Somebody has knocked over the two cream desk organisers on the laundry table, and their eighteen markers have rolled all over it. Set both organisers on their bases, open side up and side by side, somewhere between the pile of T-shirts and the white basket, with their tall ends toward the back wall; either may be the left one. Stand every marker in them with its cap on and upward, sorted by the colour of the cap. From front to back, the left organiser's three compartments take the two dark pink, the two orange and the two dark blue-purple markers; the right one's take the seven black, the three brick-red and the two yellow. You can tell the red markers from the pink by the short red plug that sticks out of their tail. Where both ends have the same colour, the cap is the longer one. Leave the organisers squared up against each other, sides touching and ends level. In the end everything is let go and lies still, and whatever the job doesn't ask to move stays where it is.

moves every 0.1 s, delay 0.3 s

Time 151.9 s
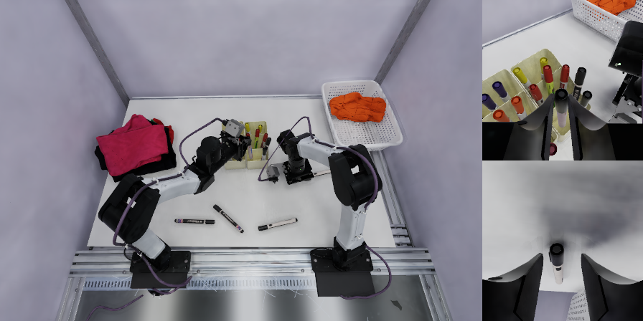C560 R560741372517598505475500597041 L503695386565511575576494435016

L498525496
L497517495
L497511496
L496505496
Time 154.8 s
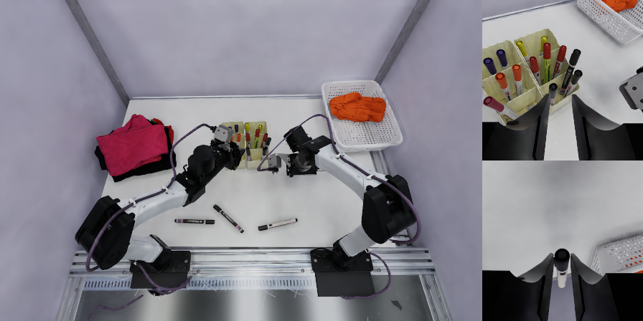C560 R556716366501594533502467594017 L496692374557521579582479447026

R444435514523525559490 L457547450442464502509
R441432519522522562490 L459546450443464502505
R435426528519517564490 L461551450443464502509
R430421534518513566490 L462551449442465502506
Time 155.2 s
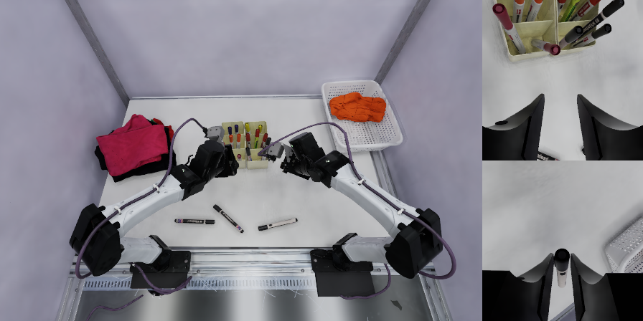C560 R545702362479579557543454578017 L488702363536562569591461488038

R426418545515508555490 L467550450443465501505
R424417553513504544490 L472547451445466499500
R426424561510501530490 L480543458452471499500
R431425563511500522490 L486540464459475499500
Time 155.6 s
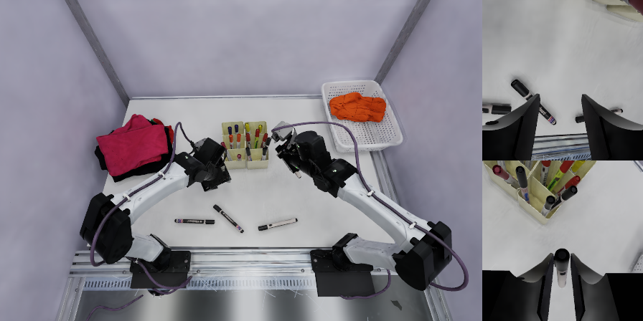C560 R531688368459553574576475560017 L478718352517592537588469537047

R447441550510499516490 L492534472472484499500
R459458536509499512490 L494530477481490500500
R475471519508499509490 L496524483489494501500
R484472511508499508490 L497521491494496501500
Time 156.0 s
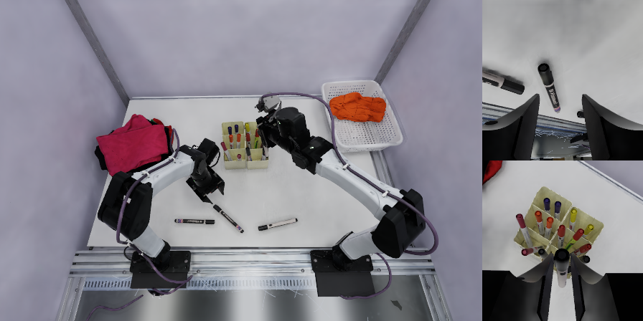C560 R511675385451540577582491557017 L472732344513599500573491568048

R489468508509499508490 L497519493496497501500
R491464509509500509490 L496517493496498501500
R492464509509500509490 L495511493496498502500
R492465509509500509490 L495506493495498502500
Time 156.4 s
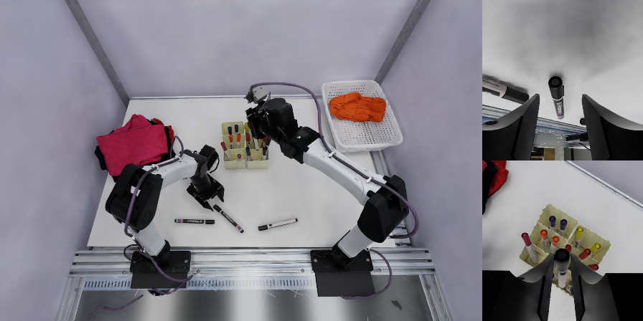C560 R504676390450540576582493557017 L472739341514599491569497572048

R492469508509499508490 L494503492495498502500
R494479505507499506490 L494502491495498503500
R496488503504499503490 L493502490494498503500
R498494501 L493502490494498503500
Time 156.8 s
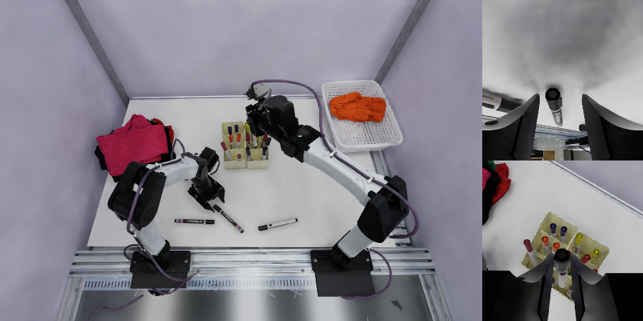C560 R503671391449536578582494557017 L472742341514599492569496572048

R499497500 L493502491495498503500
L494501492495498502500
L496500493496499502500
L497500494497500501500
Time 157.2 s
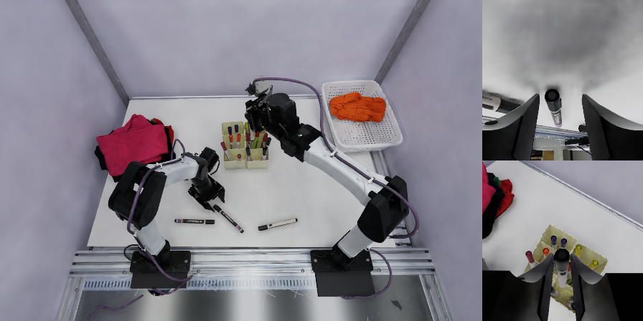C560 R502667392447530580582495557017 L472743341514599492569496573048

L499500496
hold
hold
hold
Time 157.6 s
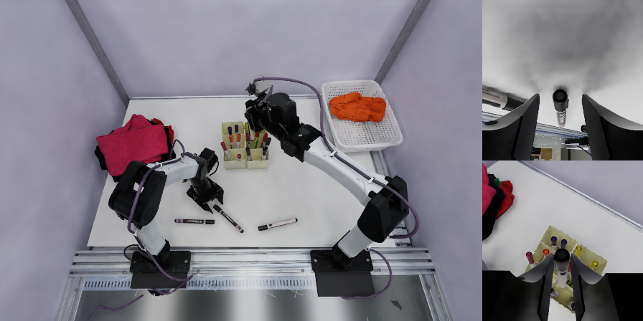C560 R502666393447529580582495557017 L471743339513599488568500574048

R500502499
R500502499
R500513500499500500507
R501524500
R501538500
R500550499
R500548499
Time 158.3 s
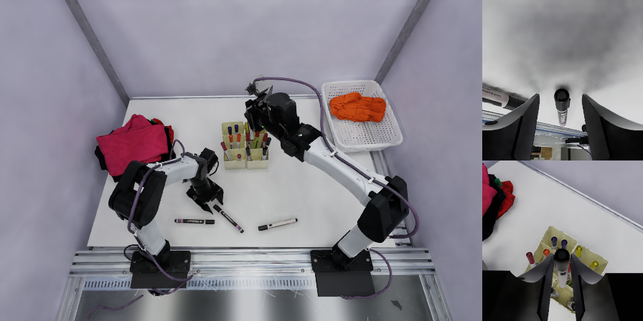C560 R502666393447529580582495557017 L471743339513598488568500574048

R498541501
R498533502503500502500
R498530502
R498528502
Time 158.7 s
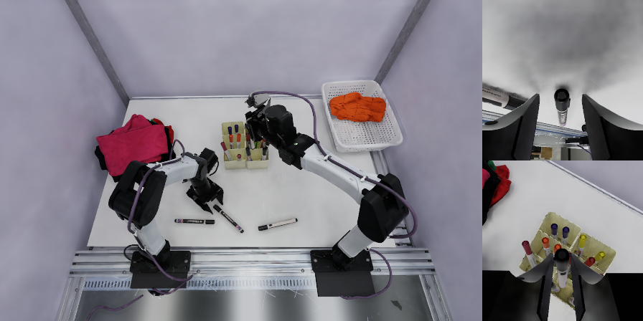C560 R503680392447532579582495557018 L471743339513598488568500574048

R499527502
R499529501
R499531500
R500532500
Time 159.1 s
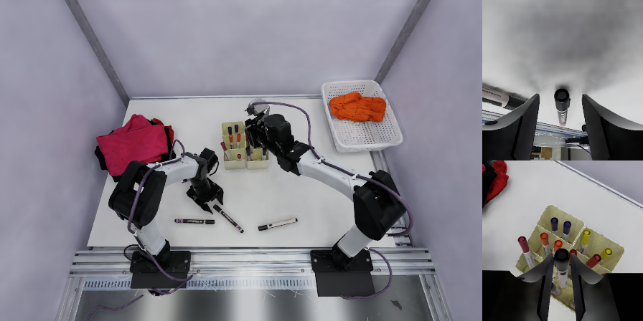C560 R502688392447530579582495557018 L471743339513598488568500574048

R500531500
R501529499
R500527499
R501520499
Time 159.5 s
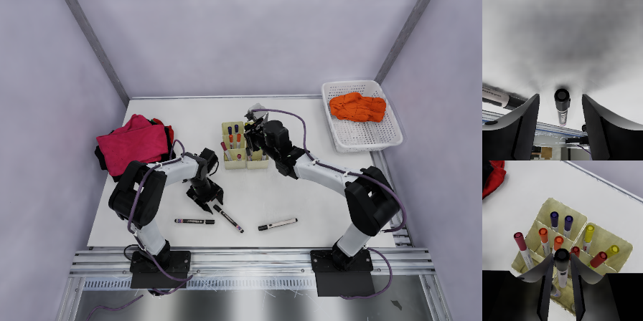C560 R501695393447530579582495557018 L471743339513598488568500574048

R501514498
R502510498
R503509497
R503509498
